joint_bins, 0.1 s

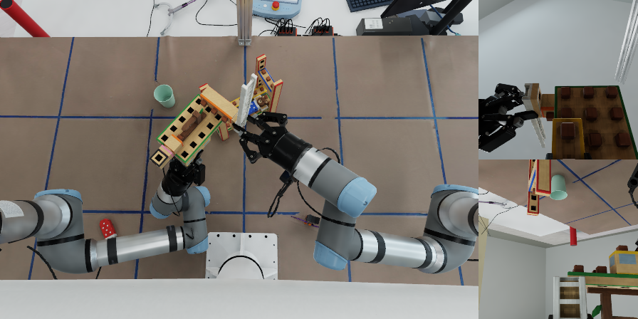R joints 19 -62 130 -46 68 200, 389 -2 478, 60 76 -25, -78 63 1, 32. L joints -13 -126 -79 -254 -63 215, 343 124 400, 45 -48 76, 61 78 13, 32. Camera 143 -10 1103, 24 2 -97, 1 -100 -2

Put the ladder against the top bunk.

129 129 126 129 129 128 1 128 128 128 128 128 128 0
